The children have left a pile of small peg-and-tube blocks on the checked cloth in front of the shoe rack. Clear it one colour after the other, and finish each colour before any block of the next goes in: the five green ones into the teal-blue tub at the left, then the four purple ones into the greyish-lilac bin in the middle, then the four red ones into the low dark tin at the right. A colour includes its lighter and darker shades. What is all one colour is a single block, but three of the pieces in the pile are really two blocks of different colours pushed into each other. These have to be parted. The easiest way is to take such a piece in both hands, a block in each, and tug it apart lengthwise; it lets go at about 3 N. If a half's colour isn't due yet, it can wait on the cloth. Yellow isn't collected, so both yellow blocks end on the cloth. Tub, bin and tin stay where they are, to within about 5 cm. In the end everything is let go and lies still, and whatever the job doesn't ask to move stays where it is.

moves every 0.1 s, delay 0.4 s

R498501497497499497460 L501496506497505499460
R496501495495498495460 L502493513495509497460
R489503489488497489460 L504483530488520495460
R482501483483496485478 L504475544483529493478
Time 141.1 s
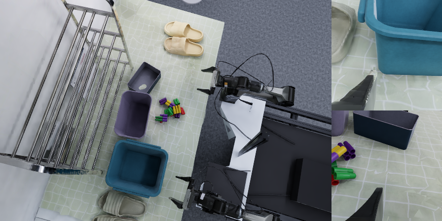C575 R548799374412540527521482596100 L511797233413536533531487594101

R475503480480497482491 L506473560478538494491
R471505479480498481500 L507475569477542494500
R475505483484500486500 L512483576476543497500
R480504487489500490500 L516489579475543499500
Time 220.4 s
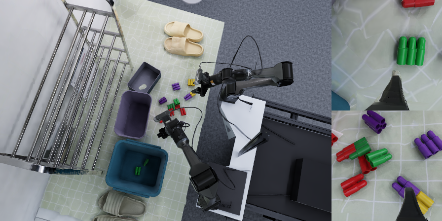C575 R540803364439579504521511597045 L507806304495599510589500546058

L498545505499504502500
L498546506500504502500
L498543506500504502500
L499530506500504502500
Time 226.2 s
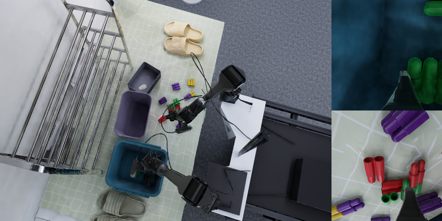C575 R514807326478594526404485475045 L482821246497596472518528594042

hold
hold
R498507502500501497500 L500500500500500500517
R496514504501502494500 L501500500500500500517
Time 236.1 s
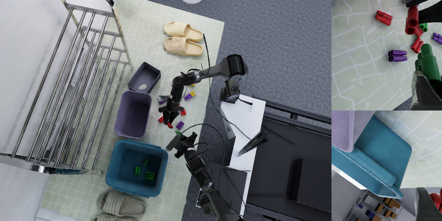C575 R504791310478562424583553519024 L521779293482576562560458569014

R501504508503499500490 L493498496499496499490
R502509517506498500490 L486495492499492498490
R505519539513497499490 L469492482497481496490
R509527555518494498490 L453487475497472494490
R515533571523492497490 L439489468497463492490
R519535580526491495490 L433495464496458489490
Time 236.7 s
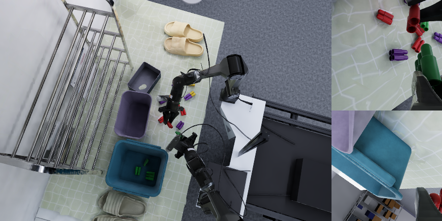C575 R504792311478563425583552520024 L521780292481577561558459570014

R521534585527491493490 L431507464497455486490
R523533587527492491490 L431515466498454484490
R524531588527491489490 L433526472500454482490
R525530588527491488490 L435533477501454481490
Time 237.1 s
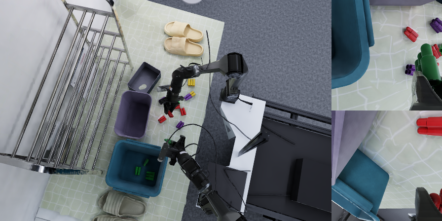C575 R506800330482577439582546533024 L506777283469581550530459586014

R525529585525491487490 L440542485502454481490
R524528583524491486490 L444549490502455480490
R520526572520491486490 L452555495502457482490
R518523562517491487490 L458559497502460483490
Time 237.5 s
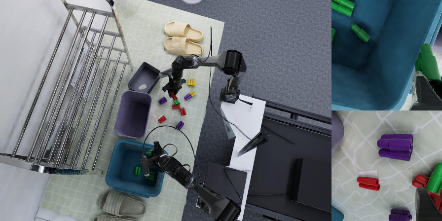C575 R512810358493593463582526550024 L484783273464589529476461589014

R514518546513492489490 L468554498502466486490
R510514535509493491490 L476547498502471488490
R506509522506495494490 L485532498501480492490
R504505514504497496490 L490520499501486495490
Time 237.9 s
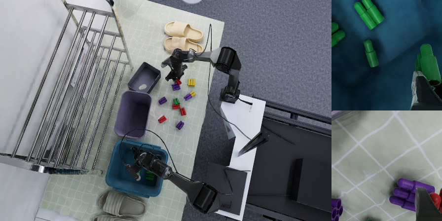C575 R519821386511599489578498562024 L466802270475596513425472560014

R503503508502498497490 L494509499501492498490
R503503506 L495504500501496499490
R504503504 L496501500
R504503504 L497501500
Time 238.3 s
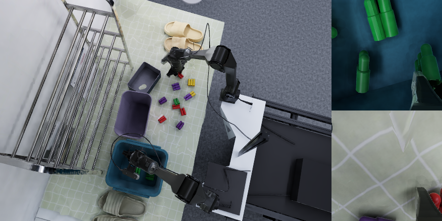C575 R521824394518598497574488566024 L460815269482598507410481539014

R504503504 L497501500
R503503503 L496501500
R503502502 L497501500
R503502501
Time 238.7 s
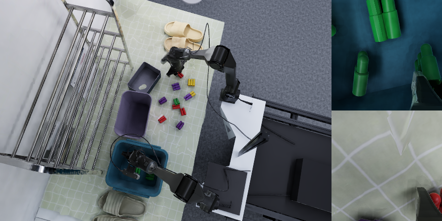C575 R521824395519598498574488566024 L460816269483598507409481537014

R502502501
R502502500
R502502500
R502502500
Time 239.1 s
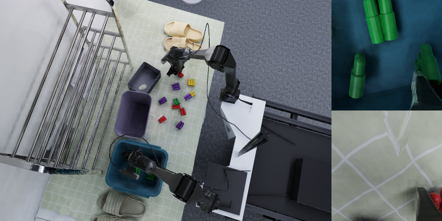C575 R521824396519598499574487566024 L459816268482598507409481536014

R502502500
R502502500
R502502500
R502501500
R502502500
R502502500
R501502500
R501501500500500500519 L500500500500500500516
R500500500500500500519 L500499500500500500516
R500500500500500500515 L500499500500500500513
R497496497
R496490496 L501492499
R496484496 L501485499500501501500
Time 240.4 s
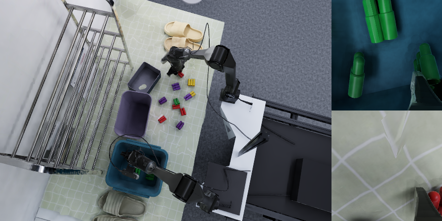C575 R522825396520598499573486567033 L459816269483598508409481536022

R496466489501496507500 L504465501500506504500
R498449482503492512500 L505446502501512508500
R507436469505485520500 L512432511500525512500
R516434457506480525500 L519427519498535515500
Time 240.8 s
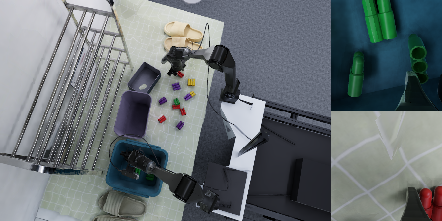C575 R522825397521598499573485567041 L459816269483598507408481536029

R526442451508476529500 L530439534495545515500
R529449449509474533500 L537451544493551513500
R533462450509473535500 L543471553491554511500
R535472453509472536500 L546484557490555509500
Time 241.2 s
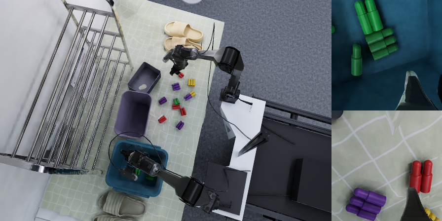C575 R525812393510599505567490574041 L460800270476596511416474548029

R533484459509474535500 L548497560490555508500
R529492463508475534500 L549506561490555507500
R519496472505481527500 L550517561490554507515
R511497480504486521500 L550524561490553507515
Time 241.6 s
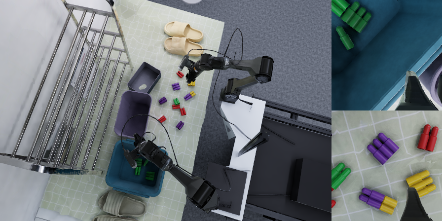C575 R536798379475596514545499590041 L472786285474594520457470585029

R503495488502492514500 L551528562492552507508
R499493492500496509500 L550529563493552508500
R498492494498499506500 L549530565495551510500
R497492494497499505500 L549529567497551511500
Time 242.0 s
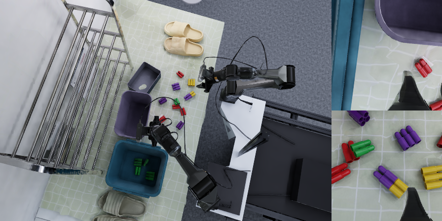C575 R547797369444582512521500598041 L488788304481595524516479596039

R498492494497499505500 L547526565499548511500
R498492495497499505500 L544522562501545512500
R498494495497500504500 L534515547502534510500
R498496497498500503500 L526509535503525508500
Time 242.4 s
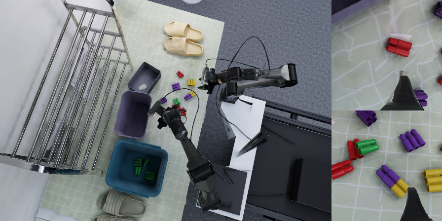C575 R547797368439578512516498599041 L504799324489596524567489573043

R499497498 L514502520502514505500
L506498512502507504500
L502497506502503503500
L501498503
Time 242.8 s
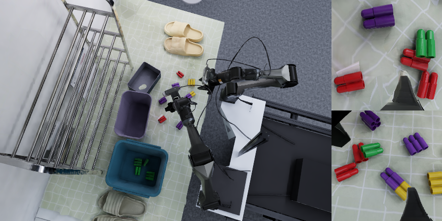C575 R547796367436576510515500599041 L517807342493596527593497535043

L502498503
L502498503
L502498503
L501499502
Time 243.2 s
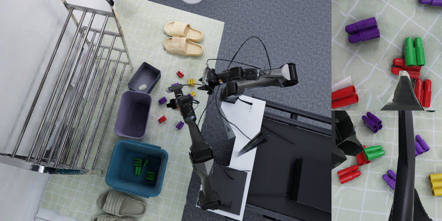C575 R547795366435575509516501599041 L519808345492595529596499529043

L501499500
hold
hold
hold
